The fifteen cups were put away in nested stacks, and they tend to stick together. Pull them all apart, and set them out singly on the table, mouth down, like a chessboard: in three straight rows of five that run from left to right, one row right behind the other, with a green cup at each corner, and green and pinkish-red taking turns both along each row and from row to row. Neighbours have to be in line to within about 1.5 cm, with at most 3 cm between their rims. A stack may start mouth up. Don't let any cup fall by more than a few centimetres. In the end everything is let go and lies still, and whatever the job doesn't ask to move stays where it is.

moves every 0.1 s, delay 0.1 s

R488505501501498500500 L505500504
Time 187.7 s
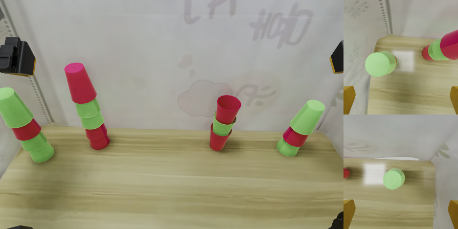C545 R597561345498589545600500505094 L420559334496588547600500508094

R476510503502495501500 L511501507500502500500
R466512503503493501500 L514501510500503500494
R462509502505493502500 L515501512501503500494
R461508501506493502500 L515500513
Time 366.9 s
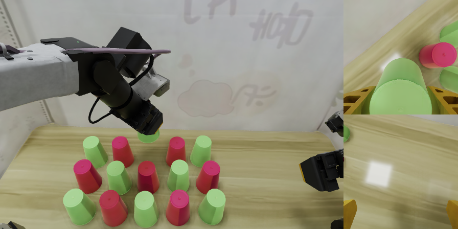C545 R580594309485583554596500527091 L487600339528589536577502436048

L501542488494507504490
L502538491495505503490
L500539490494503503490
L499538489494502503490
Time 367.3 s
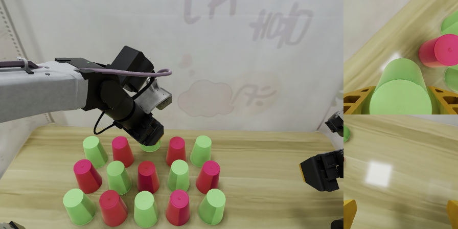C545 R580594309485583554596500527091 L488608339529589535573503432048

L499535489494502503490
L499532489494502503490
L499530489494502503490
L499529489494502503490
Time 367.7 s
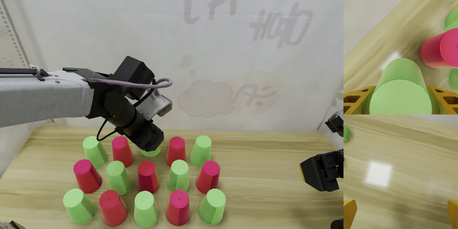C545 R580594309485583554596500527091 L488611339529589534573503432048

L499529489494501502490
L499529489495501502490
L498526488494501503490
L498523488494501503490
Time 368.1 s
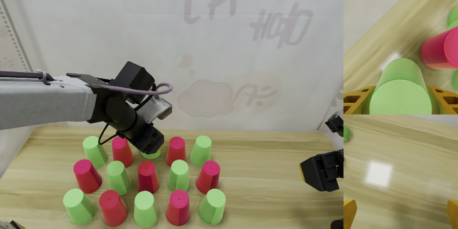C545 R580594309485583554596500527091 L488614339529589534573502432048

L498521489494501503490
L498521489494501503490
L498520489494501503490
L498520489495501502490
L498516491496501502490
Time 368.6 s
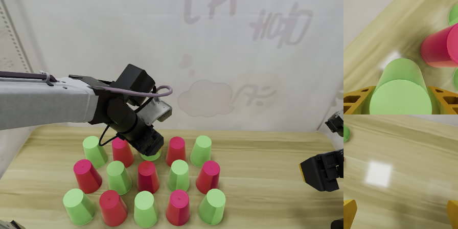C545 R580594309485583554596500527091 L487617338528591532573502432048

L501509495
L502503498
L502501498
L502500499
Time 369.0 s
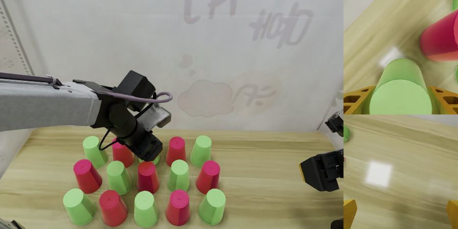C545 R580594309485583554596500527091 L487619337527592530573501431048

hold
hold
hold
hold
L500500500500500500514
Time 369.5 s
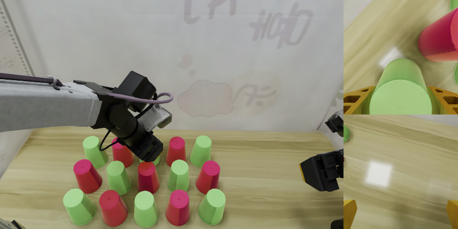C545 R580594309485583554596500527091 L487619336527592530572501431049

L500500500500500500506
hold
hold
hold
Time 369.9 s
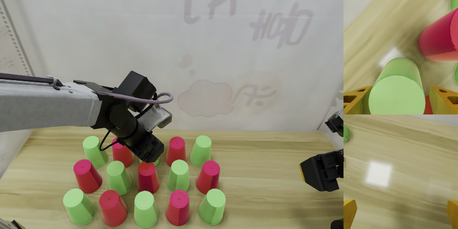C545 R580594309485583554596500527091 L487619336527592530572501431054

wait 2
L502494504501500499500
L505488507502500498500
L506478508503500498500
L506468510503500497500
L507457511504500497500
L506450510505500497500
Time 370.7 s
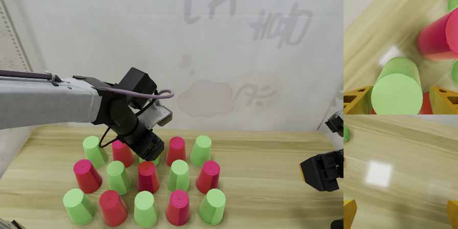C545 R580594309485583554596500527091 L488616336526592528572500431054

L497441510507493495500
L488434511510487494500
L474442513511482494518
L463455515511479495518
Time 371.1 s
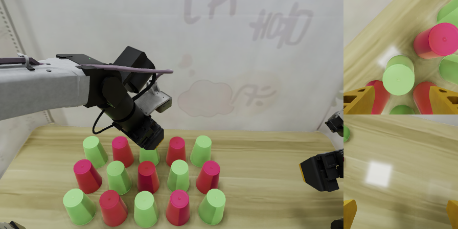C545 R580594309485583554596500527091 L486601336528590532576499435062

L458469514508479497509
L455478510507479498523
L454484507506480498523
L454488505505481499511
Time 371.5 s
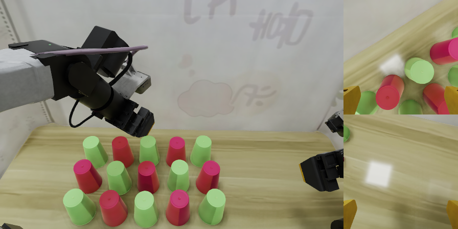C545 R580594309485583554596500527091 L474594339525587543587500451093

L467490504504486499500
L472494503503488500500
L473497502503489500500
L473497502503489500500
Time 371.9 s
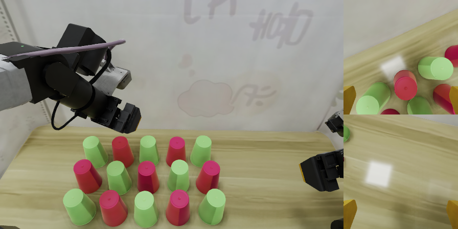C545 R580594309485583554596500527091 L467594340520586547592500461093

L475495503504490500500
L478495503504492500500
L480495503503492500500
L481495502503493500500
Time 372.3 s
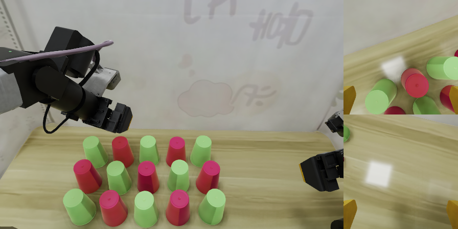C545 R580594309485583554596500527091 L461594340518585550594499467093

L482495502503493500500
L482495502504493500500
L484495502504494500500
L487495501503495501500
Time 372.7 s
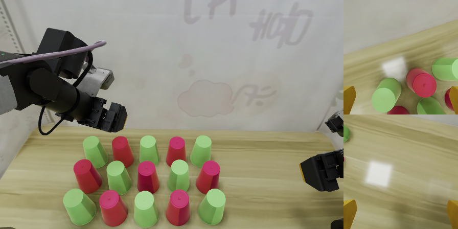C545 R580594309485583554596500527091 L458594341516584551596499471093

L490495501502496501500
L491494501502496501500
L491494501502496501500
L491494501502496501500
L492495501502497501500
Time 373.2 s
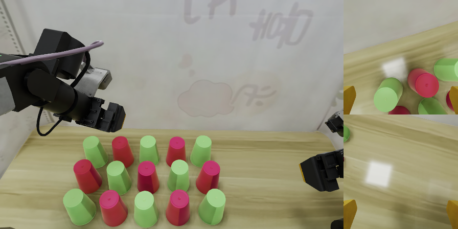C545 R580594309485583554596500527091 L458594341516584552596499472093

L494496501
L497498500
hold
hold
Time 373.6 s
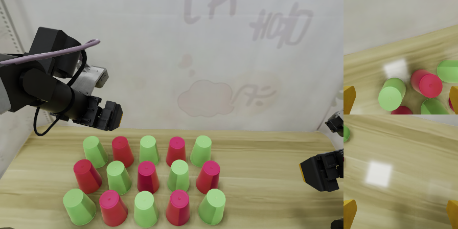C545 R580594309485583554596500527091 L456593341514583553596501474093

hold
hold
hold
hold
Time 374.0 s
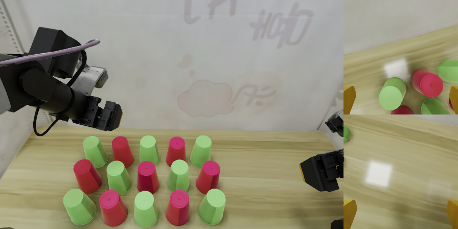C545 R580594309485583554596500527091 L456593341514583553596501474093

hold
hold
hold
hold
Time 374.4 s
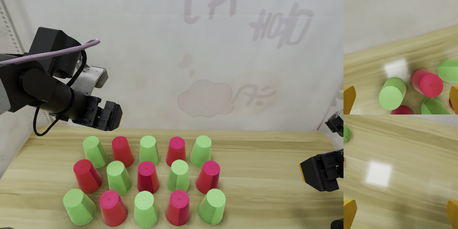C545 R580594309485583554596500527091 L456593341514583553596501474093

hold
hold
hold
hold
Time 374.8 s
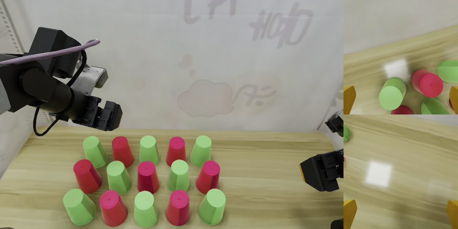C545 R580594309485583554596500527091 L456593341514583553596501474093

done
